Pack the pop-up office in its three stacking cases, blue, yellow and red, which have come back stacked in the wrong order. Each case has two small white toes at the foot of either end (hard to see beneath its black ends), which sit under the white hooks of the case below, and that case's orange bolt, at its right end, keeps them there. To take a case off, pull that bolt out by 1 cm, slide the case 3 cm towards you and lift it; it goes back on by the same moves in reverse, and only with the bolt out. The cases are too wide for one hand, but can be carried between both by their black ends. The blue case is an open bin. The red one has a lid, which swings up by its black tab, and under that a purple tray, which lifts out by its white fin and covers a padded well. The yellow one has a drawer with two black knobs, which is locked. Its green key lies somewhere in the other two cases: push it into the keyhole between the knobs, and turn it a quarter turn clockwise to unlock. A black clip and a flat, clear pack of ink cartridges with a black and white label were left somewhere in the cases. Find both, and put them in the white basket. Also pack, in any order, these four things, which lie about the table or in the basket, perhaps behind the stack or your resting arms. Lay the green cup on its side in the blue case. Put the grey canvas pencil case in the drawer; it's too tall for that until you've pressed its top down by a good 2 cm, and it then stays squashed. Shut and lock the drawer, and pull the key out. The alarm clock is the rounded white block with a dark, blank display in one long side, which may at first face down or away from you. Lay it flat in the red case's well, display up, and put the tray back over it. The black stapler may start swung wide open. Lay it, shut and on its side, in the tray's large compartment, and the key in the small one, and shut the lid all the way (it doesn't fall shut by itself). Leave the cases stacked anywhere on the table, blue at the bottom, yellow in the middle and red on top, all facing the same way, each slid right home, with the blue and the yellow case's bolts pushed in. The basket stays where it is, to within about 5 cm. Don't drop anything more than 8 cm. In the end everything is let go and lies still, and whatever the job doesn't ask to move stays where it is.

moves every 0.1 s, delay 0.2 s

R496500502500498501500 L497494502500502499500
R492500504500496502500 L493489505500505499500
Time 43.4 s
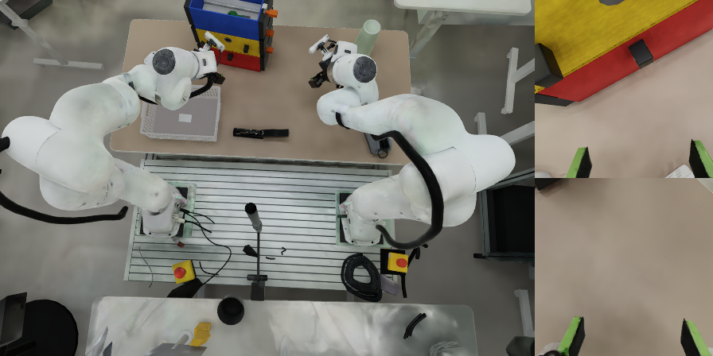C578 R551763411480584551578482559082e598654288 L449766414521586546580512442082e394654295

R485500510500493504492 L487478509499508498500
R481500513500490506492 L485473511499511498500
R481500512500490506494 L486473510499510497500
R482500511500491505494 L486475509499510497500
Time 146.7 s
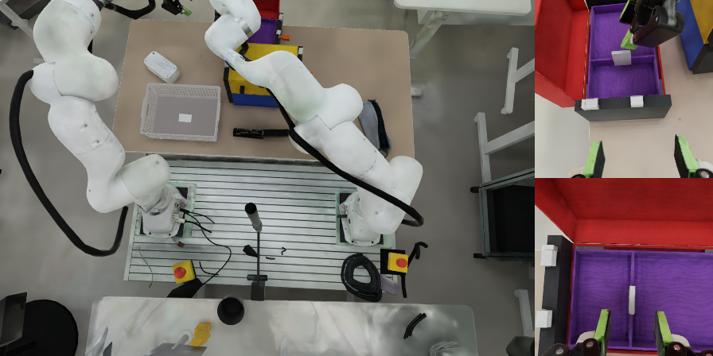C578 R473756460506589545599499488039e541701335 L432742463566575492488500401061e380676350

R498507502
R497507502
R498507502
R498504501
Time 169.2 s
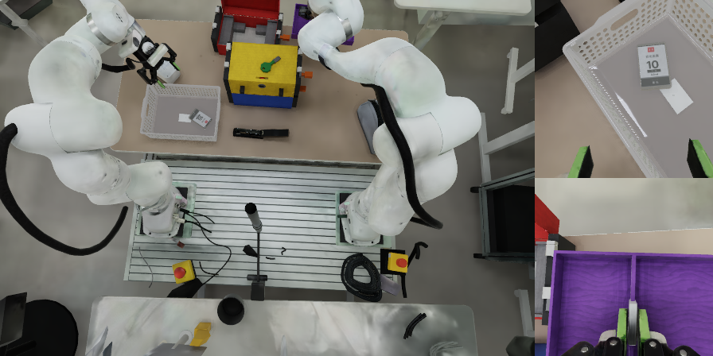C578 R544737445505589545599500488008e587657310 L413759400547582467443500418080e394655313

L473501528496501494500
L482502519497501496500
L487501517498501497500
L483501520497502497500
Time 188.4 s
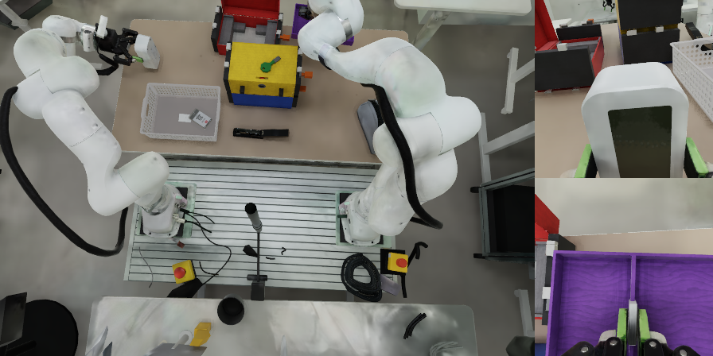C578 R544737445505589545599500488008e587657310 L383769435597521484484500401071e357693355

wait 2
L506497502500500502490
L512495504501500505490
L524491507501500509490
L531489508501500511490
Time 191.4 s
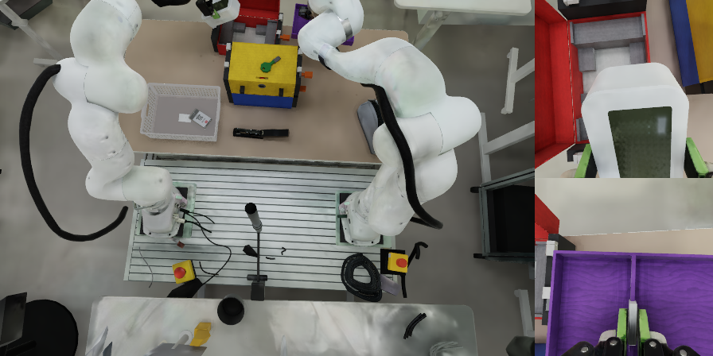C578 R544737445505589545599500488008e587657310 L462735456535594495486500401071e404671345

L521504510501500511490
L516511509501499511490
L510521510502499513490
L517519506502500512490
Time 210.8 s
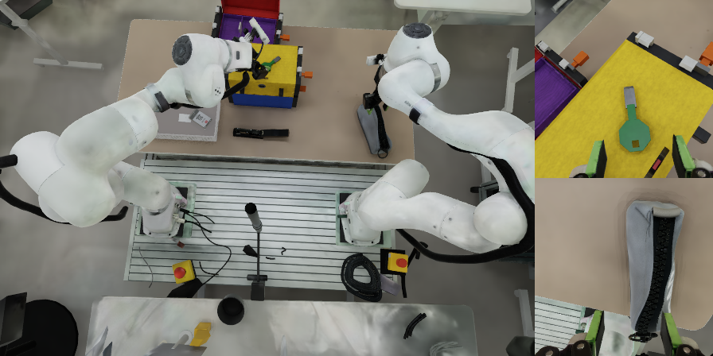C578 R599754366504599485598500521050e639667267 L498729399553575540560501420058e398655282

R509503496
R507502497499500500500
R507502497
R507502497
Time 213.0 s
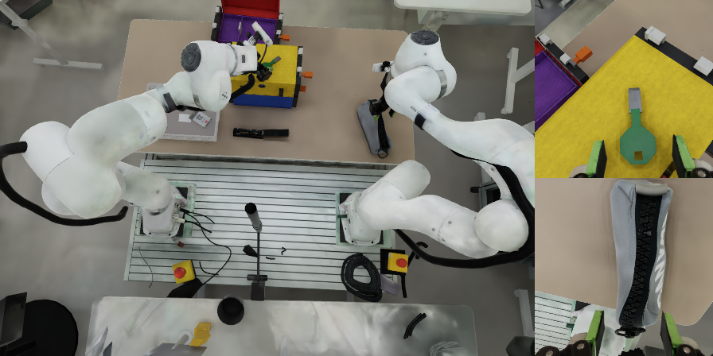C578 R604757362504598483598500522050e640669263 L500737401551574543565500424058e402654288

L502502501
L502503501
L502503502
L501502501500500500460
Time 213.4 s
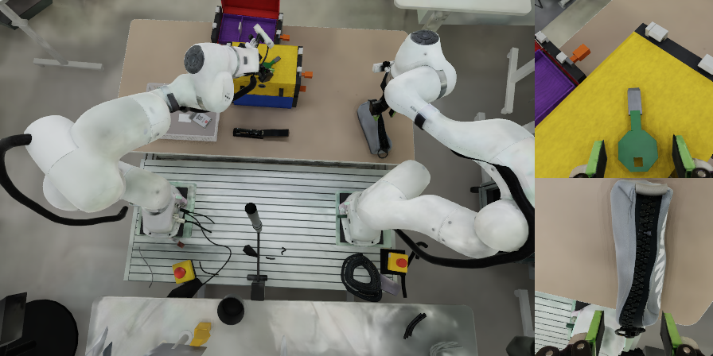C578 R604757362504598483598500522050e640669263 L501739402551574543565500424058e403654290

L501500501500500500460
L501500501500500500460
L501500501500500500460
L501500501500500500462
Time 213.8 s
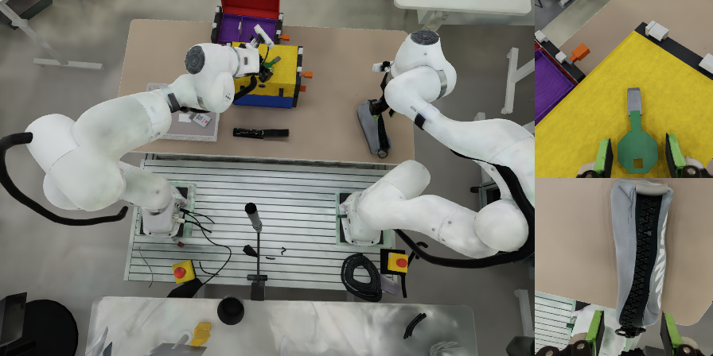C578 R604757362504598483598500522050e640669263 L501740402551574543565500424038e403654291

L501501500500500500465
L500501500500500500465
L500501500500500500465
hold
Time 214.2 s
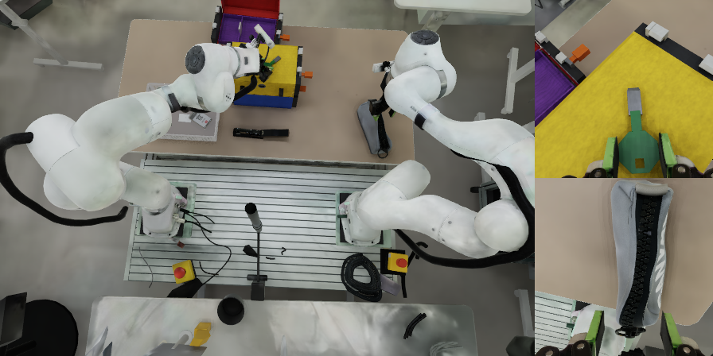C578 R604757362504598483598500522050e640669263 L501740402551574544565500424035e403654291

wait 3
L500498500
L500496500
L500486500
L500476500
L499480499
L499493499
hold
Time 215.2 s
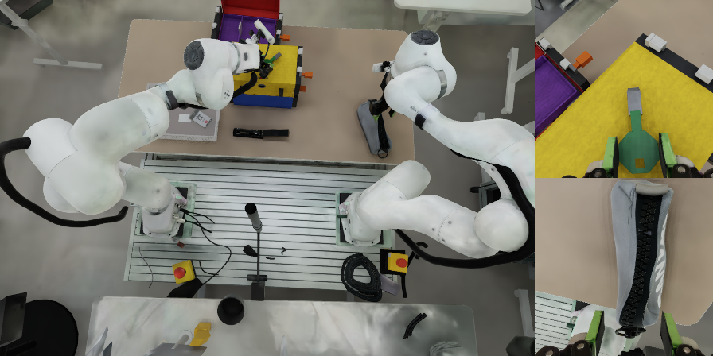C578 R604757362504598483598500522050e640669263 L502733402551574543564500424035e403654289

hold
L500497500
L500497500
L500498499
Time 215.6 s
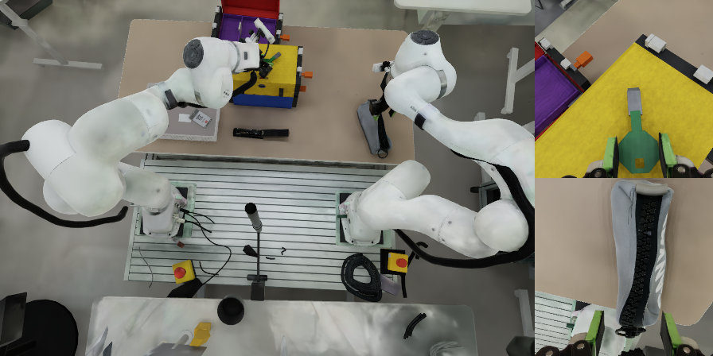C578 R604757362504598483598500522050e640669263 L502734403551574543565500424035e403654288

hold
hold
hold
hold
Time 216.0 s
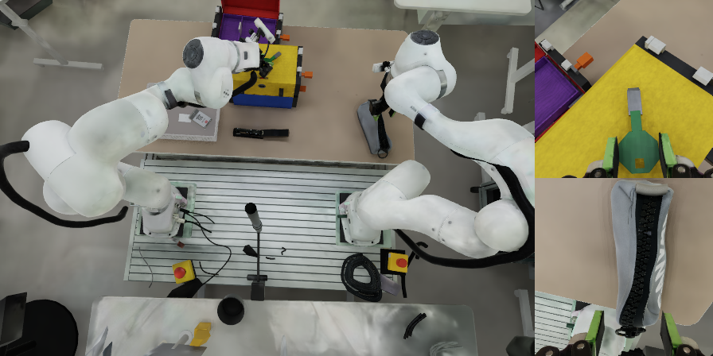C578 R604757362504598483598500522050e640669263 L502734402551574543565500424035e402654287

L499498496500498500490
L498495491500496500490
L497491480500490500490
L496489471500486500490
L495493465501484501490
L494497464501484501490
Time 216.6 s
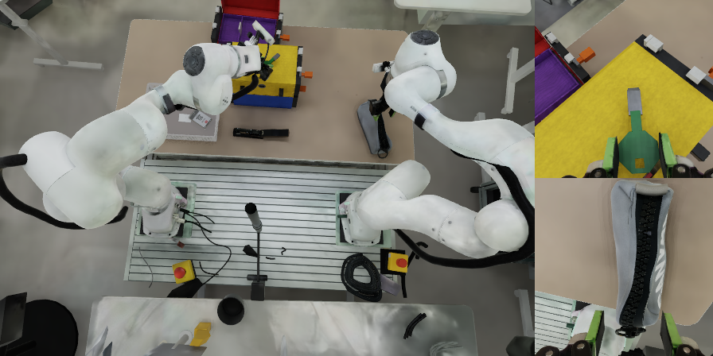C578 R604757362504598483598500522050e640669263 L501730395546574549574499432035e403657276

L496501477500489501490
L496501477500488501490
L496502474499485500490
L497502477501489501490
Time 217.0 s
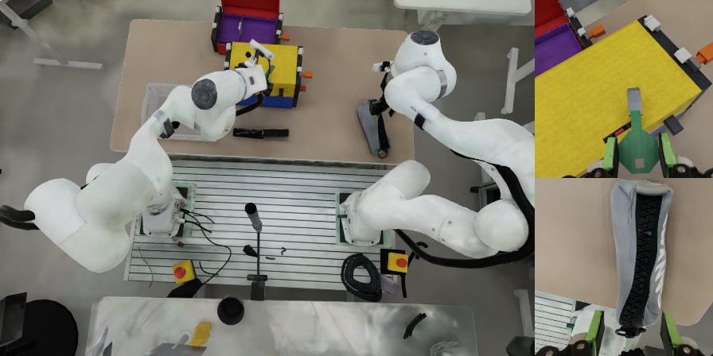C578 R604757362504598483598500522050e640669263 L499730384536574556584500446035e405664257

L498508477501489501490
L496516481499485499490
L497525477500482501490
L499526480501484501490
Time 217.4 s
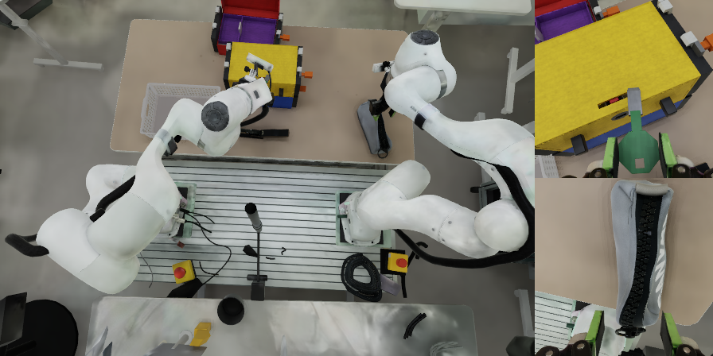C578 R604757362504598483598500522050e640669263 L496734374523575562594500466035e408676243

L500520491500490500490
L500516497500492499490
L500516495500492499490
L501518494501492500490
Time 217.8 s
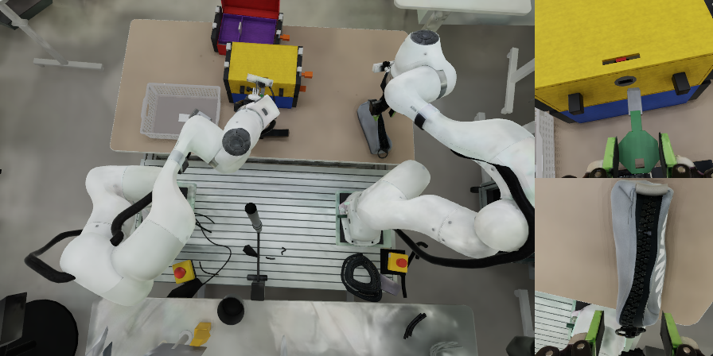C578 R604757362504598483598500522050e640669263 L495741368512574566598501482035e413685234

L501513496501494500490e507507497
L502506498e503500501
L502502503
L502501507
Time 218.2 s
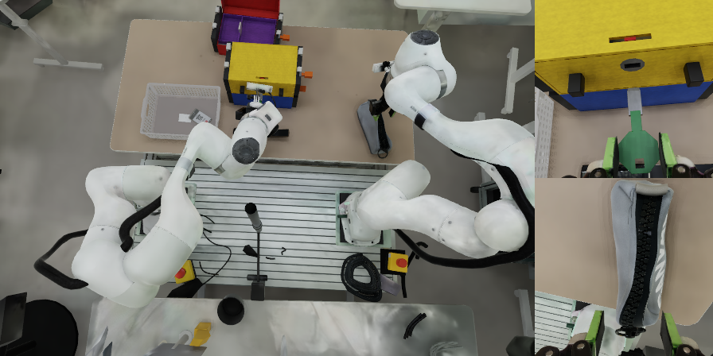C578 R604757362504598483598500522050e640669263 L495748366505574568600501492035e416689232

L502501509499500500490
L503501508
L504501507
L502502507
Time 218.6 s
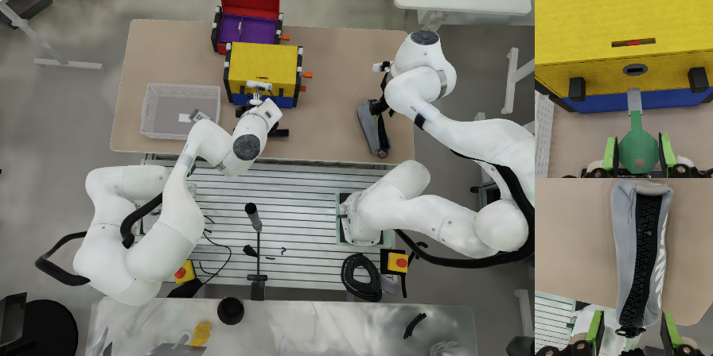C578 R604757362504598483598500522050e640669263 L495748369504574567600500493035e418688234

L502501505
L503500502
L503500500
L502501500
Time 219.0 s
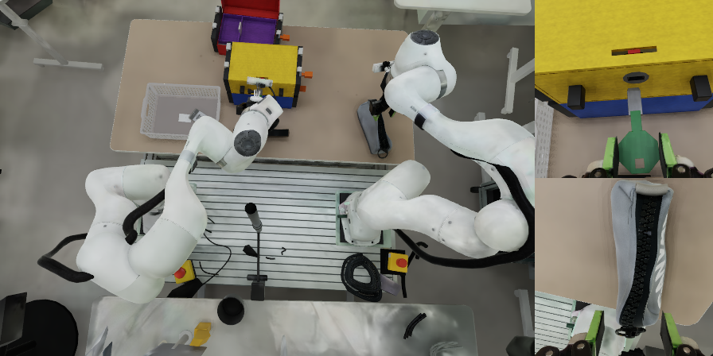C578 R604757362504598483598500522050e640669263 L495748371504574567600501493035e419687235

hold
hold
hold
hold
hold
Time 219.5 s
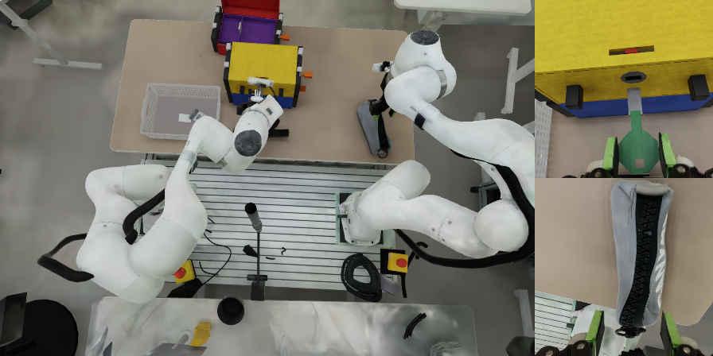C578 R604757362504598483598500522050e640669263 L495748371505574567600501492035e419686236

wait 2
Le495490506
Le488479514
Le482470520
L499499499e480471522
Le481474522
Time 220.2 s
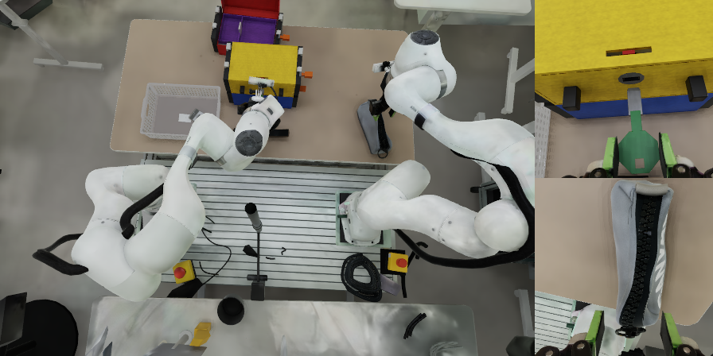C578 R604757362504598483598500522050e640669263 L496748371505575566600500492035e417681240

Le481472526
L500502500e479469532
L500502501e478469535
Le477472535
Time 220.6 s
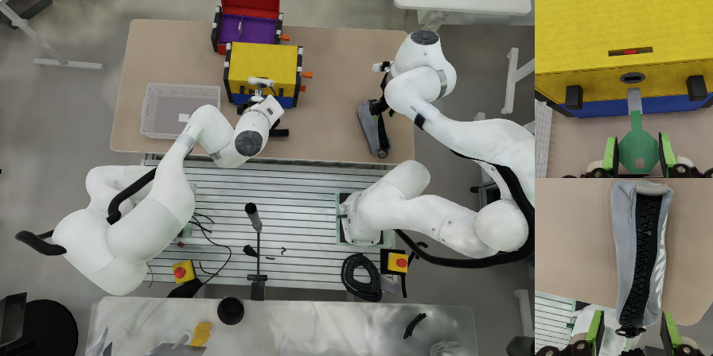C578 R604757362504598483598500522050e640669263 L495748371505574567600501492035e411672247

L500502500e478474537
L500502501e478475539
L500502501e478477541
L500503501e479479542
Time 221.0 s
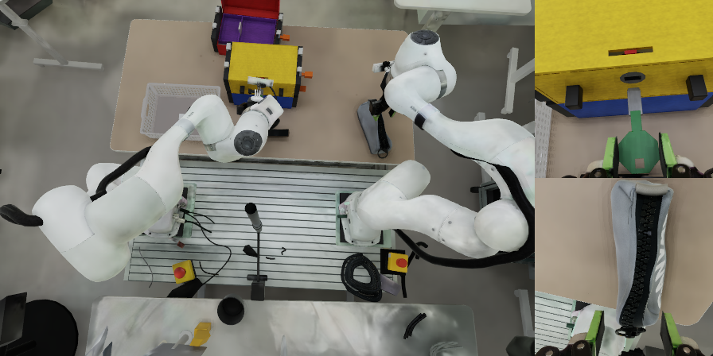C578 R604757362504598483598500522050e640669263 L495748371505574567600500492035e404664258

L499503501e479481543
L500503502e479483544
L500503503e480485546
L500504503e481488546
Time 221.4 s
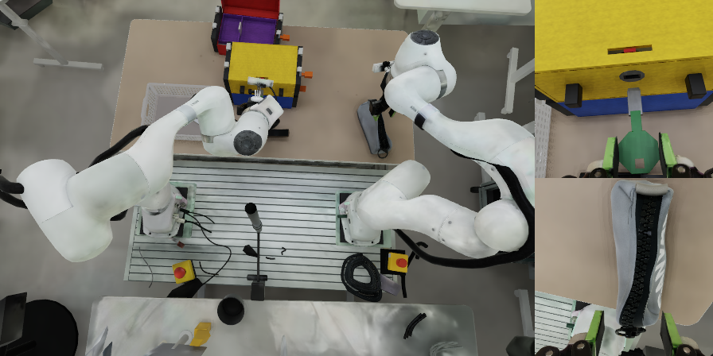C578 R604757362504598483598500522050e640669263 L495747370505575566600500492035e397658270

L499503502e481490546
L499503502
L499505503
L500505503
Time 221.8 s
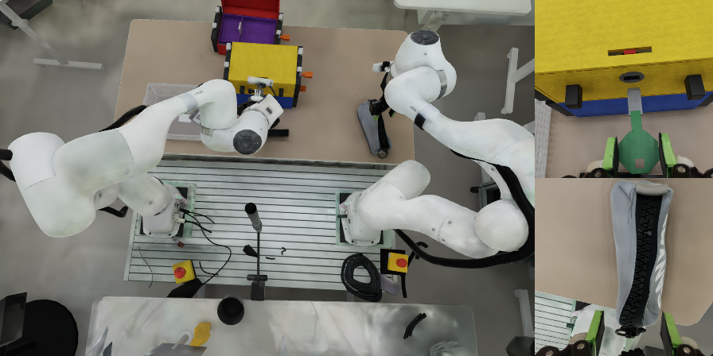C578 R604757362504598483598500522050e640669263 L495747370505575566600500492035e392655280

L500503502
hold
hold
hold
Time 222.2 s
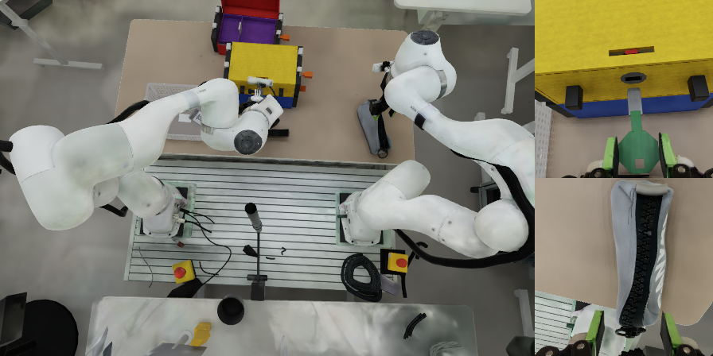C578 R604757362504598483598500522050e640669263 L495748371505574567600500492035e391655283

hold
hold
hold
hold
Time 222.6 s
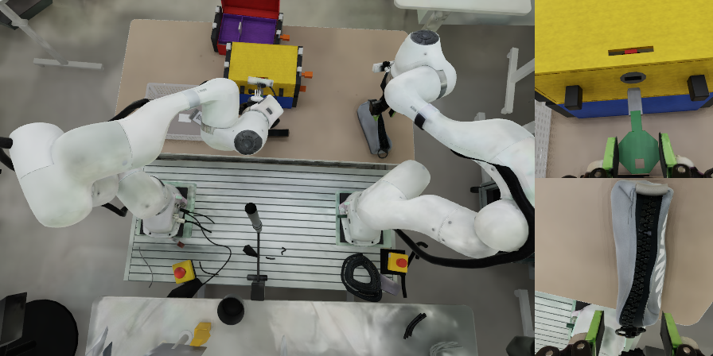C578 R604757362504598483598500522050e640669263 L495748371505574567600500492035e391654285

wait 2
L500500501
L500499503
L500499504
L500500505
L500500505
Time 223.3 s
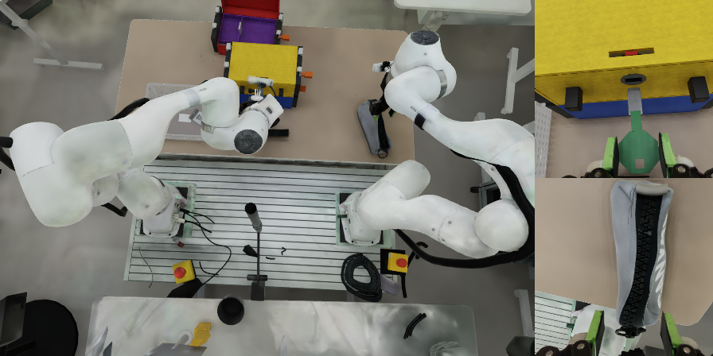C578 R604757362504598483598500522050e640669263 L495748372505574567600500493035e391654285

L501500506
L501500507
L501500508
L500500509
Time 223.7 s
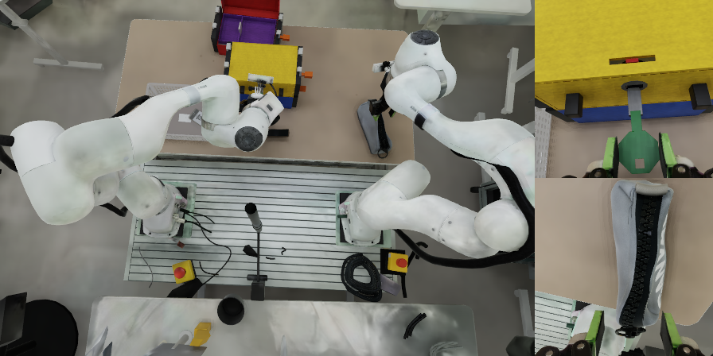C578 R604757362504598483598500522050e640669263 L495748374505574567600500493035e392654286

L500500505
L500501505
L500501506
L501501506
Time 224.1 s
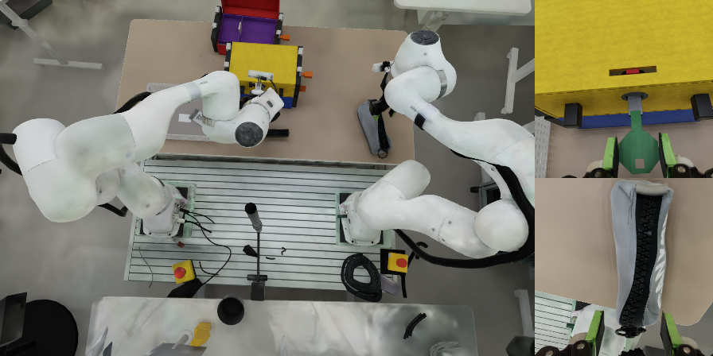C578 R604757362504598483598500522050e640669263 L496748376505574567600500493035e393654287

L501501506
L500501505
L499501505
L500500502
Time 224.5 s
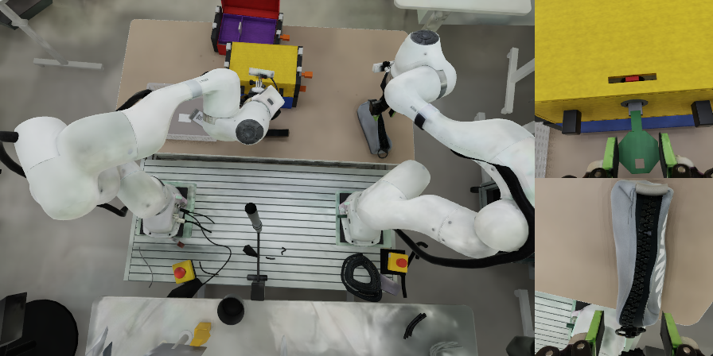C578 R604757362504598483598500522050e640669263 L496748378505574567600500493035e394654288

hold
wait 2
L500500501500500508490
L500500501500500516490
L501500500500499520490
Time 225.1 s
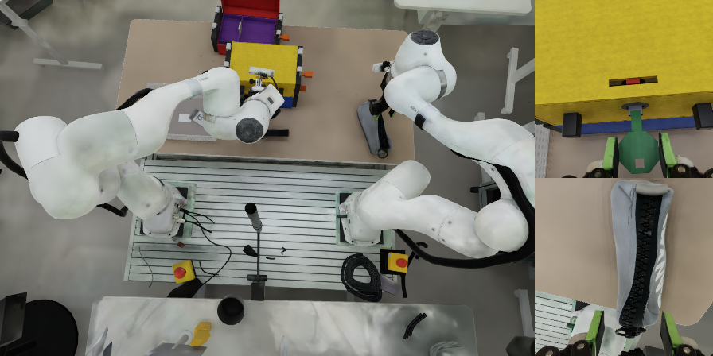C578 R604757362504598483598500522050e640669263 L496748379504574567600502492035e395654289

L502500500500499519490
L501500500500499518490
L501500500501499518490
L501501500501500519490
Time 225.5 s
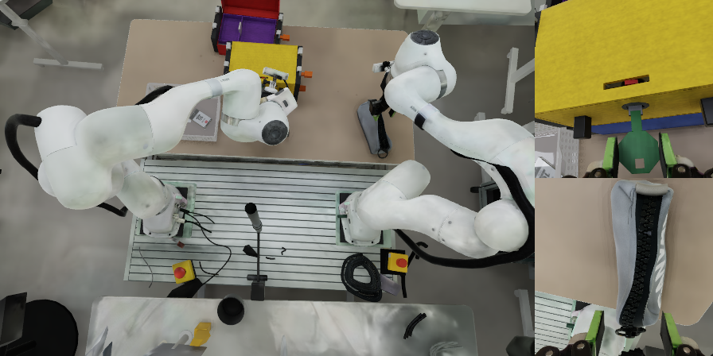C578 R604757362504598483598500522050e640669263 L496748379484572568596528492035e403654295

L501500500501500519490
L501500500500499519490
L501500500500499518490
L501500500500500518490
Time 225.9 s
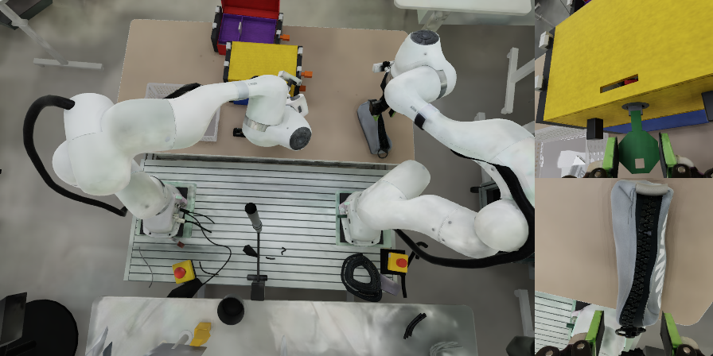C578 R604757362504598483598500522050e640669263 L496748379466563570584553493035e414656303

L501500500501500519490
L501500500501500519490
L501500500501499519490
L501500500500499518490
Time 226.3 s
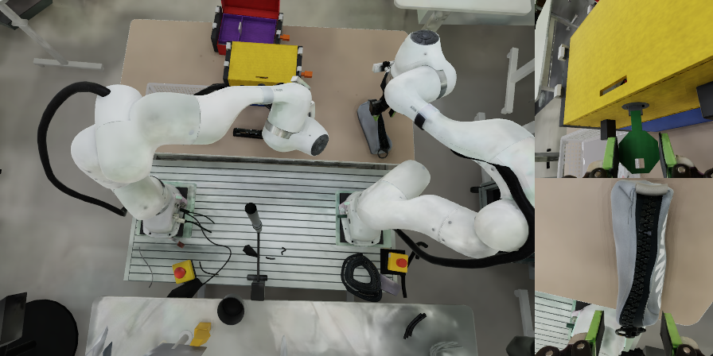C578 R604757362504598483598500522050e640669263 L496748379448548571564577495035e426661311

L501500500500499518490
L501500500500500518490
L501500500501500519490
L501500500501500519490
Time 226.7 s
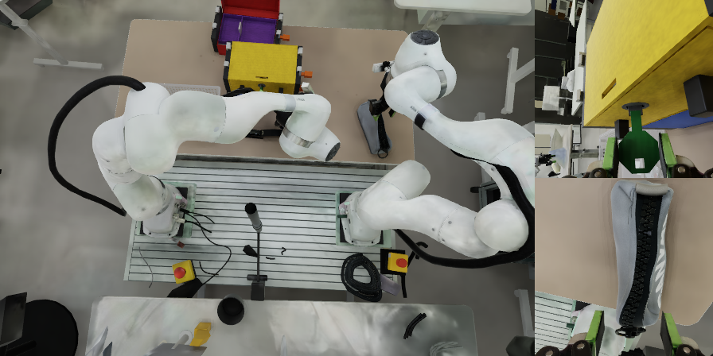C578 R604757362504598483598500522050e640669263 L497748379437532571541591496035e438669316

L501500500501499519490
L501499500500500518490
L501499500500500518490
L501499500501500518490
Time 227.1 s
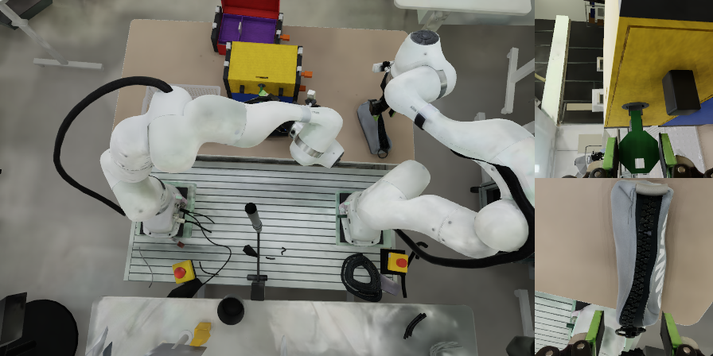C578 R604757362504598483598500522050e640669263 L497749379431512571515599498035e447677318

L501499500501499518490
L501499500500500511490
hold
L501498500
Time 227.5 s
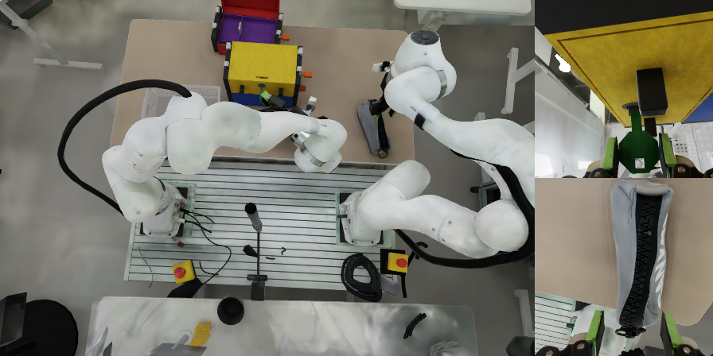C578 R604757362504598483598500522050e640669263 L497749379430495571493600500035e453682319

hold
L500499500500500500523
L500499500500500500523
L500499500500500500523
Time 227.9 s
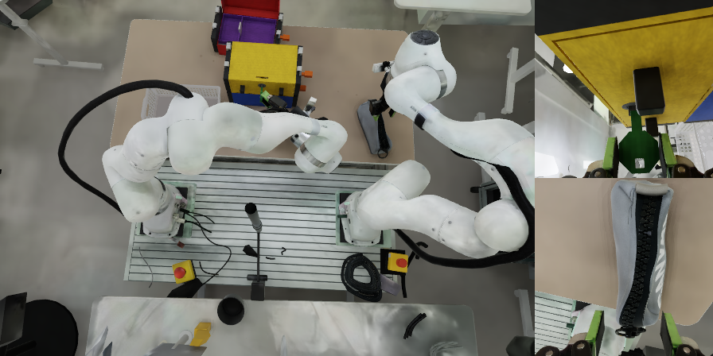C578 R604757362504598483598500522050e640669263 L497749379430495571492600499035e454683319

L500500500500500500517
L500500499500500500509
hold
hold
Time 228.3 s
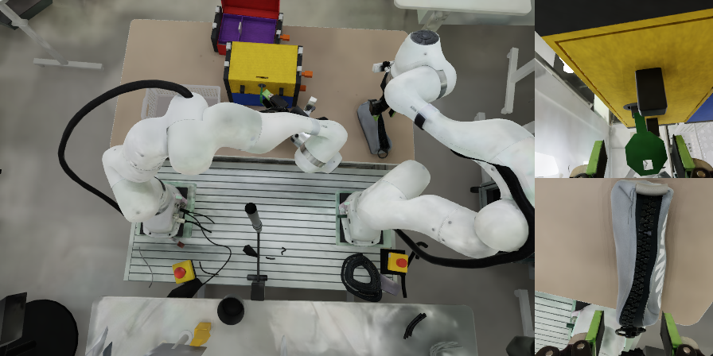C578 R604757362504598483598500522050e640669263 L497749379430495571492600499058e454683319

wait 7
L500500500
hold
hold
L500500499500500497500
L499500497500500495500
L499500494499500490500
L499500492500500486500
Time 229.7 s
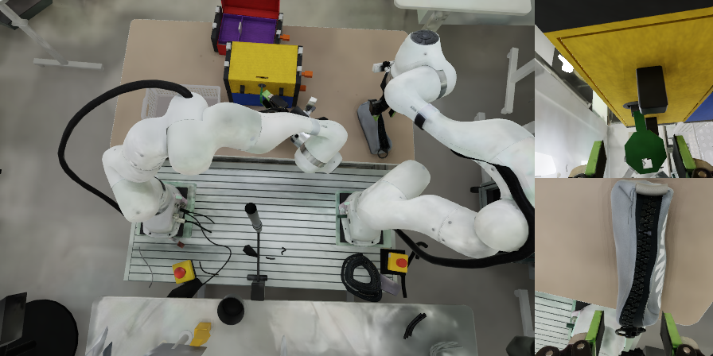C578 R604757362504598483598500522050e640669263 L497749379430497571494600499058e453682319

L500499491499500482500
L500498490499500482500
L501498490499501482500
L502498490500501482500
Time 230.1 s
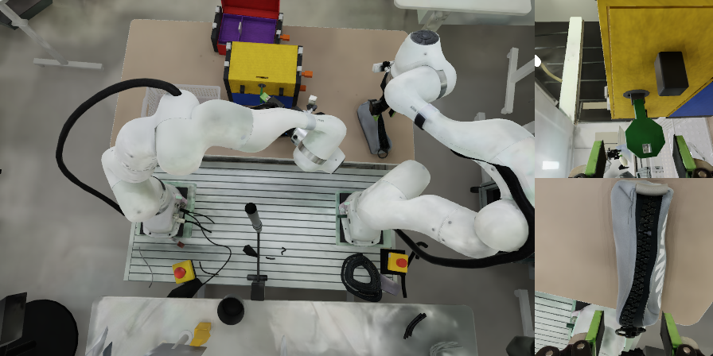C578 R604757362504598483598500522050e640669263 L497748375431515571519598498058e447675317

L502499491499500483500
R500500500500500500505 L501498493499500486500
L501499495499500489500
L502500494500501490500
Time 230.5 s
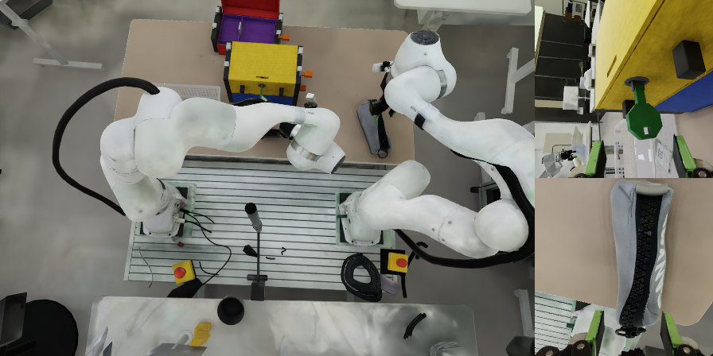C578 R604757362504598483598500522052e640669263 L498746371437532571542591496058e439668314

L502499494500500489500
L502498494500500488500
L501499497499500492500
hold
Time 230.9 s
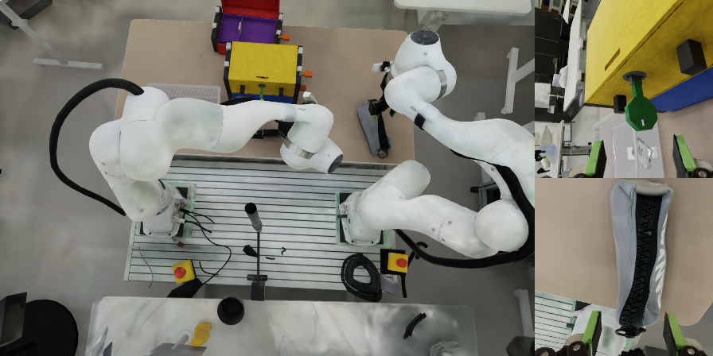C578 R604757362504598483598500522055e640669263 L499746368443542570556583496058e433665311

hold
hold
hold
hold
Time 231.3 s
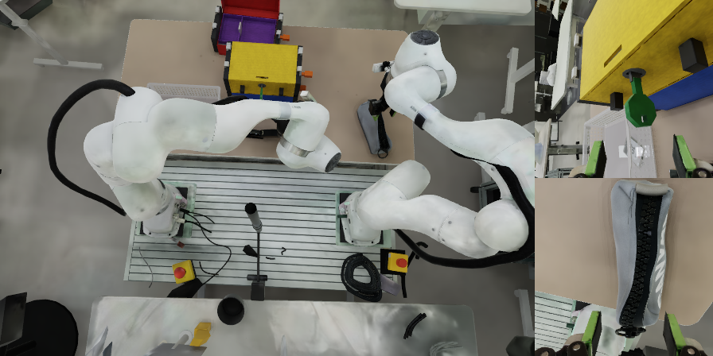C578 R604757362504598483598500522055e640669263 L499746368444544570558581495058e431663310

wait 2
L499496500500500498500
L498492501500500496500
L494483501499500489500
L492477501497499485500
L489473501497499482500
